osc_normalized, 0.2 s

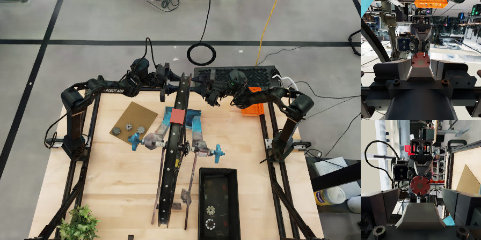R 265 -65 214, 14 99 1, 1 1 -100, 65. L 266 -15 215, -9 -100 -2, 100 -9 -4, 37. Camera -290 -5 1033, 42 0 -91, 0 -100 1

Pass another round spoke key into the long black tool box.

[0.000, 0.000, 0.000, 0.000, 0.000, 0.000, -0.64, 0.011, -0.036, 0.010, -0.042, -0.038, -0.069, 1.00]
